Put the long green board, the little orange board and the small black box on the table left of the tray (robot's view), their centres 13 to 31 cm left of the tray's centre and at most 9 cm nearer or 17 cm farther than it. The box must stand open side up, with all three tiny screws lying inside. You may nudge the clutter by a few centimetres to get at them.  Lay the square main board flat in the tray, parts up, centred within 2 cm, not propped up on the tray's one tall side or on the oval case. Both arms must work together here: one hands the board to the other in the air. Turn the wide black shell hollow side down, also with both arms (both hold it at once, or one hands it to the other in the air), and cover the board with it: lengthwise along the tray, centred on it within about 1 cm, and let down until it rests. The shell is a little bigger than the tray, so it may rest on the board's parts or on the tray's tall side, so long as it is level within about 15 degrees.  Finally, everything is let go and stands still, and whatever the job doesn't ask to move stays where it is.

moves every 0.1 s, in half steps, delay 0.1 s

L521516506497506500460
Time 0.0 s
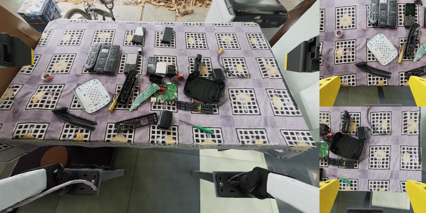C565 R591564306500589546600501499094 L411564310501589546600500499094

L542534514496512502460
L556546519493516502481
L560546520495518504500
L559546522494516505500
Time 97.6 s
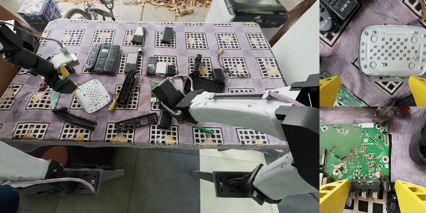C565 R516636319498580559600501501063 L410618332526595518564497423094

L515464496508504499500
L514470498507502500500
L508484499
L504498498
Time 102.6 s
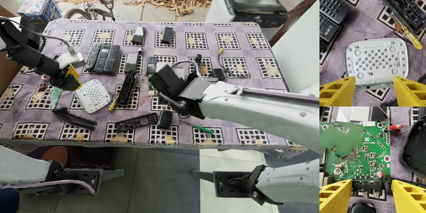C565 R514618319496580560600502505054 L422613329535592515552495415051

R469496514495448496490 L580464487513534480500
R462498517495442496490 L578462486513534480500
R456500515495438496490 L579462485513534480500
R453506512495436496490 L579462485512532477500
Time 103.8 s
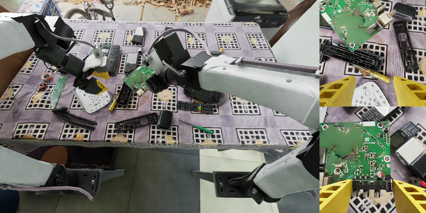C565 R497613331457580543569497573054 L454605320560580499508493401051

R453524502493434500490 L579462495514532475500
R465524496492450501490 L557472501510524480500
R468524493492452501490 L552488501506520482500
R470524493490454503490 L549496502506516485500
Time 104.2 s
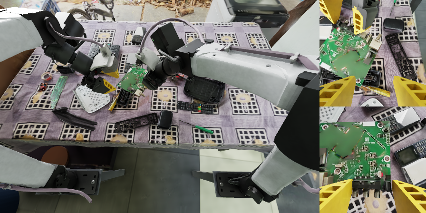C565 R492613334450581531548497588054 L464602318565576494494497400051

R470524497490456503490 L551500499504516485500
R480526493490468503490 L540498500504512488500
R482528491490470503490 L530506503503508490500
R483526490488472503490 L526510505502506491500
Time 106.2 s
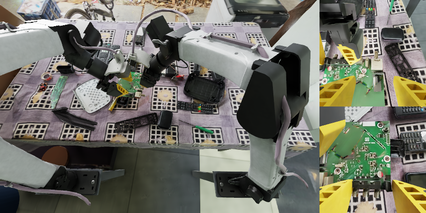C565 R484616335442581508514501599054 L474606317570571490486499401051

hold
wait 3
R501504498
hold
hold
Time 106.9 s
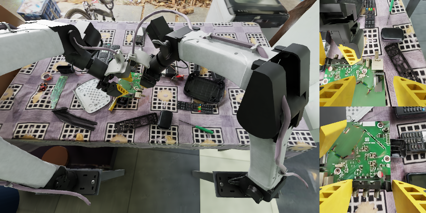C565 R484616335442581507514501599054 L474606317570571489486499401051

hold
hold
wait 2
L510516500
L518530499499498502500
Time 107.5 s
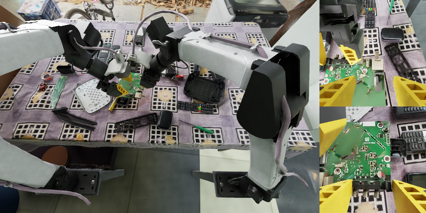C565 R484616335442581507514501599054 L474606318570571490486500401051

L520538493
L516534492493498502500
L511526496495498504500
L508522499
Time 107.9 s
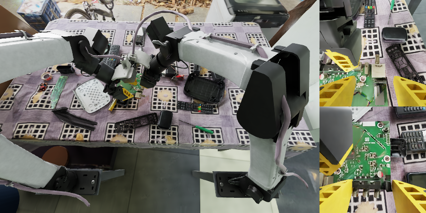C565 R484617335442581507514501599054 L478612317570570489485500401051

L506516499
L504516498
L506516499
L506518499
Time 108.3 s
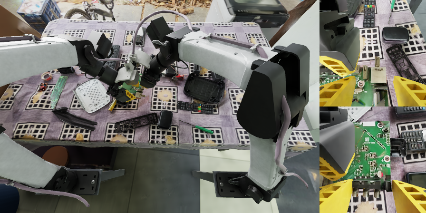C565 R484617335442581508514501599054 L480614317570570489485499401051

L506518499
R500496500 L503512500
R498496499 L501506498
R497496498
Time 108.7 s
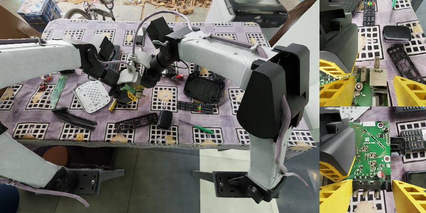C565 R485617336443582508515501599054 L480616317570571489486498401051

R497496498
R498496499
R498496499
R498496499
R498496499
R498496499
R497496498
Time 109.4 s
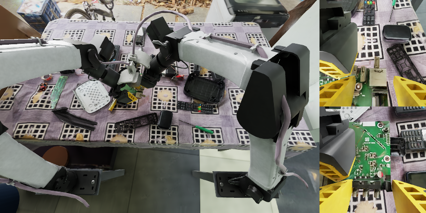C565 R485617335443582508515501599054 L480617316569571489486498401051

R498496499
hold
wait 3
L502498501500500500460
L502498501500500500460
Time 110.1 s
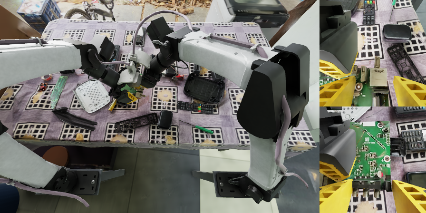C565 R485617335442581507514501599054 L481617316569571489486498401042

L500498503501498498469
L499498502501498498468
L499498502500500500468
hold
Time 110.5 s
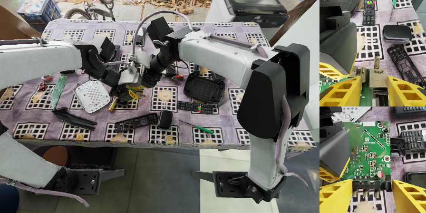C565 R485617335442581508514501599054 L481617316569571489486498401033

hold
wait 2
R500498500500500500514
R500498500500500500507
R500498500500500500505 L500498503
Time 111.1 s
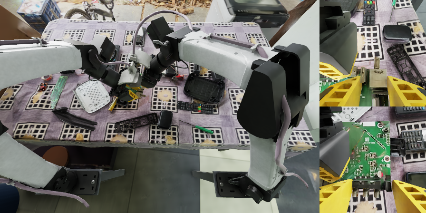C565 R485617335442581507514501599059 L481617316569571489486498401033

L501496506
L501496506
L501496506
R502500504 L501496506
R502498504 L500498503
L500498503
R520478500 L500498503
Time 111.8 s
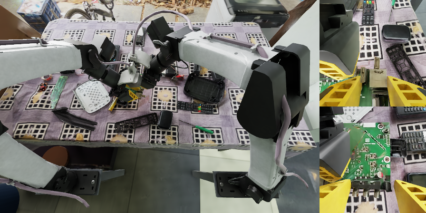C565 R484616335442581507514502599061 L481617316569571488486497401033

R538458499 L500498503
R554452498501510498500
R564456498500520500500
R573486493497532498500 L485504504500490500490
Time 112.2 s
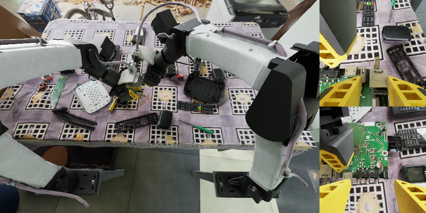C565 R490610335442581509517501599061 L481617316569571489485498401033

R580518493491542496500 L472504507500484500490
R585538494486548492500 L459506502497478500490
R586540495484552491500 L451504495494474501490
R586534495486554492500 L451494498498472499490
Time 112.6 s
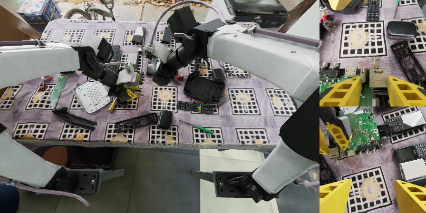C565 R501607333445581518535503593061 L478619318570571493492499400033

R588530496488556493500 L454490498498472499490
R588530496488556493500 L454492498498472499490
R588532496488556493500 L454494498497474500490
R588532496488556493500 L452496497497474500490
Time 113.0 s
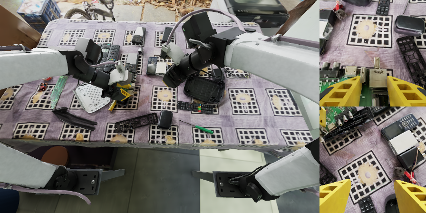C565 R514609332453584528559506581061 L471619320570571503505499400033

R589534495489556492500 L454496498498474499490
R591532496489556492500 L455496496498472499490
R591532496489556492500 L454498495498472499490
R591532496489556492500 L454498495497472500490
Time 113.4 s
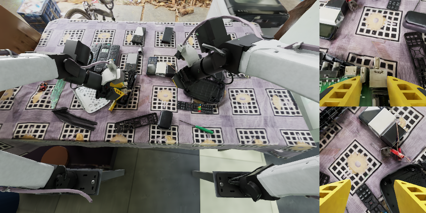C565 R526610331464586535578508561061 L464619322569571512518500402033

R590534493489556492500 L452498497497472500490
R592534491488556493500 L454498498497474500490
R594534488488556493500 L454498498498474499490
R594534485486556492500 L455498496498474499490
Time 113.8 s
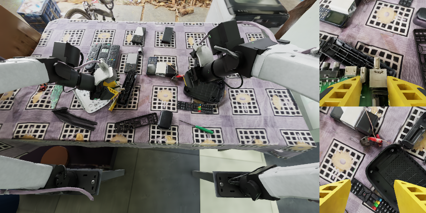C565 R539611331475588540592509538061 L457620323567571521531500405033

R592536484487554490500 L454500495498472499490
R592536484487554490500 L454500495498472499490
R593536483487554490500 L454500495498472499490
R593534483487556490500 L456500495498474499490
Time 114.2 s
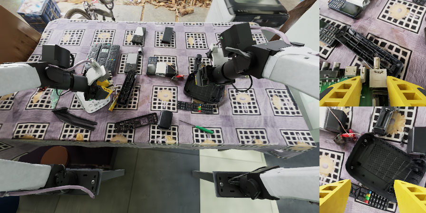C565 R550613330486590541599508515061 L450620325564571529541500409033

R590534483489554492500 L456500495498476499490
R568530483490540493500 L470500493497484500490
R560530483490534493500 L473502492497484500490
R556530482490530493500 L478502493500484500490
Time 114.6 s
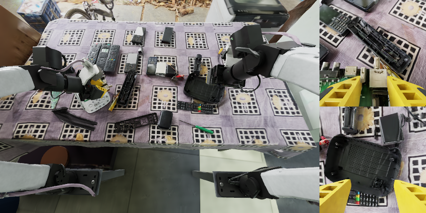C565 R562615330499592540599507487061 L444621326560571536552499414033

R557532481490530493500 L476504492500484500490
R550532480490524493500 L478502489500486500490
R540536480490520493500 L483504490500488500490
R533538482490518493500 L487504490500490500490
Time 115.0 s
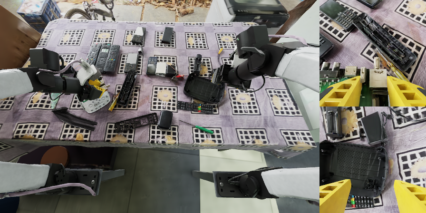C565 R569615329504592538597506475061 L441622327558571539556500417033

R530542483490516493500 L490506490500490500490
R529544484489514494500 L491506488498492499490
R528548483489514494500 L490508487498492499490
R526548485490514493500 L490508487498492499490
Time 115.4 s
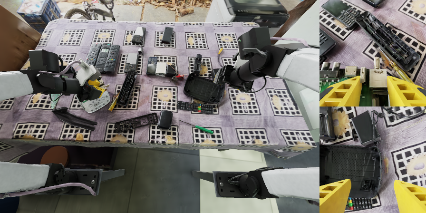C565 R571616329507593537595506469061 L440623327557571541558500419033

R524550485489512492500 L492510487498492499490
R521546486488508493500 L492508487497494500490
R520544487488506493500 L494506485497494500490
R517542488489504494500 L495504486
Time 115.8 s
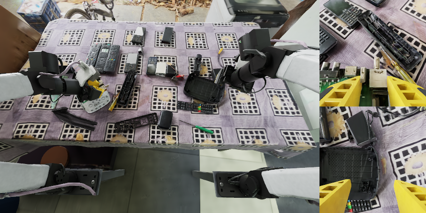C565 R573617328508593537594505465061 L439623327557571542560500420033

R514542488489504494500 L495504486
R512542487489504494500 L495504486
R514540488489504494500 L494500491
R511534488490502493500 L497496498
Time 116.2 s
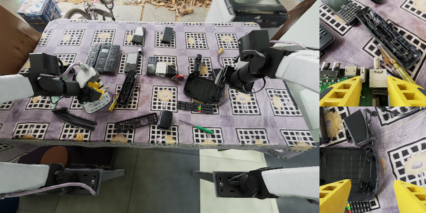C565 R573619328509593535593504464061 L439624326556571542561499421033

R508520493495502496500 L498494499
R504508498
hold
hold
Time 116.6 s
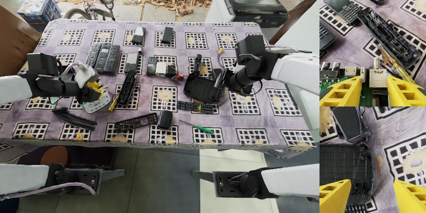C565 R574622327511594533593501463061 L439624326556571543562500421033

hold
hold
R498520499498500499469 L500518500
R496534499498498499469 L500532500
R495544496497498498486 L500542497
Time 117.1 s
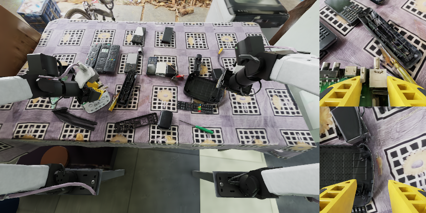C565 R575624327512594533593501463037 L439624326555570544562501421033

R495528494 L499542494493500500490
R495520496 L499542492491500498490
R497516500 L499536494493500500490
R497520500 L499534494493502500490
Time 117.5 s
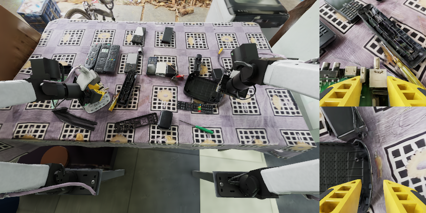C565 R575629327513594532593500463030 L438627326555570545562502421033

R497522498 L502534494493502500490
R496518499 L501534496494502498490
R496516499 L501534496494502498490
R494516498 L500534493493502500490
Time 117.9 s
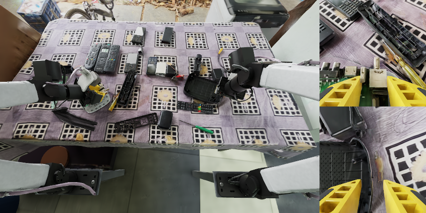C565 R575633327513594532593500463030 L438629326555570545562502422033

R495512496 L503528492493502500490
R497508498 L503524492496502499490
R496502499 L504522495
R494500501 L504522495493502500490
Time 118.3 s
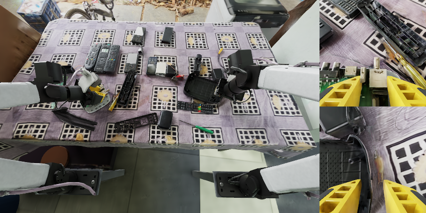C565 R575634326513594532593500463030 L438631326555570546562502422033

R494500501 L504520495493502500490
R496500499 L504520495493502500490
L502514497
L503506500
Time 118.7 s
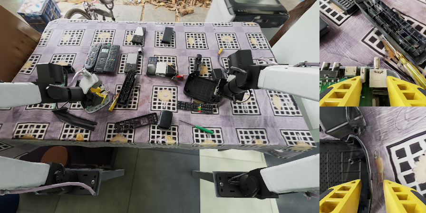C565 R575635327513594532593500463030 L438633325555571544562500422033

hold
hold
hold
L499498504
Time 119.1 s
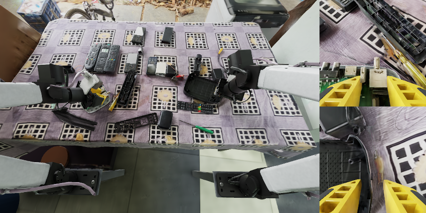C565 R575635327513594532593500463030 L438634325555572543562499422033

L499496504
L499496504
L499496504
L500496503
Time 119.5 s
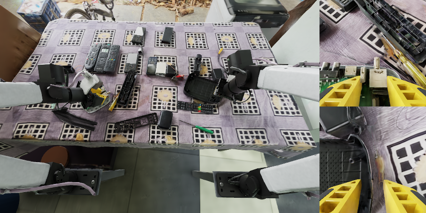C565 R575635326513594532593500463030 L438634325555572543562499421033

hold
hold
R499498502500500500470 L499498502501500498520
R499498502500500500470 L499498502501500498520
R502498501500500500491 L502498501501500498517
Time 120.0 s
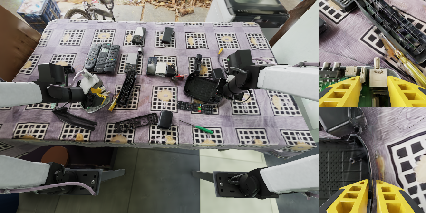C565 R575635326513594532593500463006 L438633325555571543562500421043

hold
hold
hold
hold
hold
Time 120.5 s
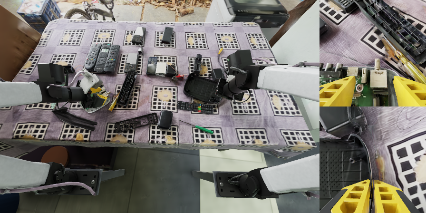C565 R575635326513594532593500463003 L438633326555571543562500421052

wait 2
L501502496
L501502496
L501504496
L500504497
L501504496
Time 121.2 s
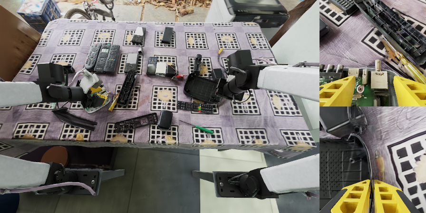C565 R575635326513594532593500463003 L438633326556571544561500421052

L501504496
L501504496
L500504497
L500502497
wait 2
R499484502 L502490501
R499468502 L505478506
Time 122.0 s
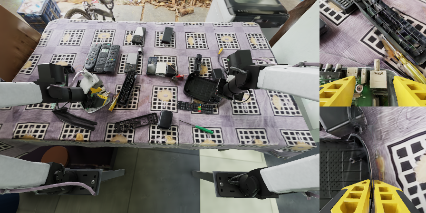C565 R575634326513594531593500463003 L438633326556571543562500421052

R500454503 L501456506
R500444507506500502497 L492432511
R496434515510500503497 L490402517513500502500
R493428520513500502497 L490390517519502504500
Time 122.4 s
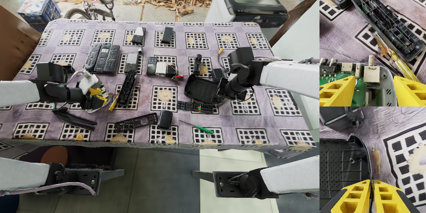C565 R575631324513596526593497463003 L439631322556573539562493422052

R486430519513498502497 L511408508532508507500
R481436518510496503497 L532428501546514512500
R475444516508488503497 L554452485549518515500
R468450516506480505497 L567472468542522517500
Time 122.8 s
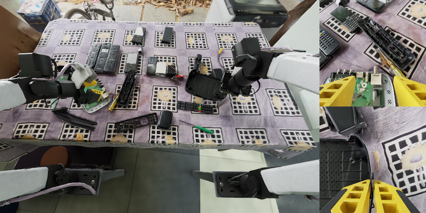C565 R574624325513596526593497464003 L441618324556567549559509420052

R461454516505474506497 L564480468541518518500
R455458513504472508497 L559480472543516520500
R449462514503470510497 L558480473543514520500
R448468513501468508497 L556482475544512521500
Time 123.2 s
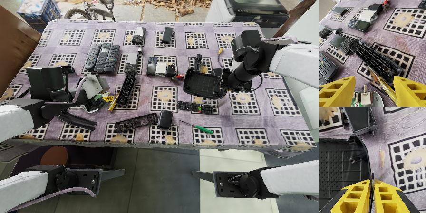C565 R571620325510596525596497474003 L454614318560557556546533418052

R448472513498468509497 L555482477544510521500
R446478512497468508497 L552482477544508521500
R446484512496468509497 L550482480546508522500
R446488509494468508497 L549480482548508523500
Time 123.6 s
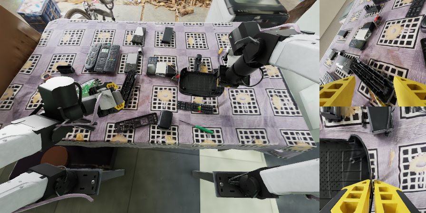C565 R565615327505597524599498488003 L467611312563547562534555424052

R446486509494470508497 L550482483548506523500
R446486509496470509497 L549480485549506522500
R446484509496468509497 L549482485549506522500
R445486506496468509497 L546492485546504525500
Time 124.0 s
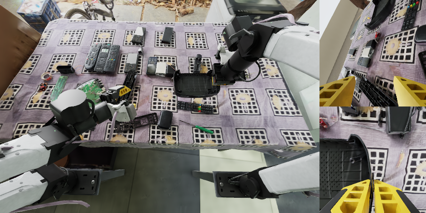C565 R560613327500598519600500502003 L479607307568534565522575438052

R444486508494468511497 L548496483546504525500
R444486505493468510497 L549494485548504523500
R455490506496478509497 L526500495533498520500
R458492506498478509497 L524502501530498520500
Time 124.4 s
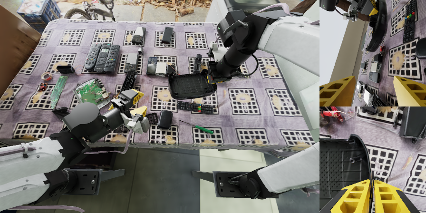C565 R554611328496599514599502515003 L490604302573523565511589456052

R459492504497480508497 L528496503532500517500
R458492503497478508497 L533494502532502517500
R459492504497480508497 L530496513523498512500
R465494504497484508497 L526488522517496508500
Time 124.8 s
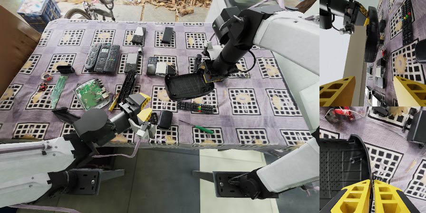C565 R551610328494599512597503524003 L495606300574520564503595468052

R468494503498486509497 L525484526513494502500
R470496503498488509497 L524478525512494501500
R472496501498488509497 L523482522510494500500
R472496501497490508497 L522482524508494499500
